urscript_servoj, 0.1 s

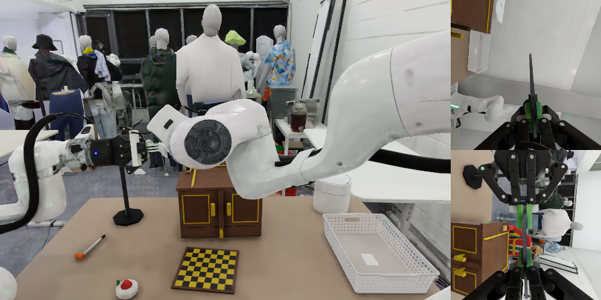R joints 9 -17 45 -123 -77 152 12, 407 109 389, 90 31 -31, 29 9 95, 6. L joints -86 -78 65 -150 -34 153 -11, 421 166 380, 8 -99 8, 28 9 95, 6. Camera -309 -22 623, 94 0 -33, 0 -100 -1
servoj([0.1568, -0.3029, 0.7890, -2.1394, -1.3409, 2.6543, 0.2025]) # right
rq_move(237) # right
servoj([-1.4948, -1.3621, 1.1302, -2.6146, -0.5860, 2.6757, -0.1901]) # left
rq_move(238) # left

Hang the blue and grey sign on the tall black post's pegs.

rq_move(188) # right
servoj([-1.4963, -1.3627, 1.1302, -2.6154, -0.5853, 2.6740, -0.1904]) # left
rq_move(255) # left
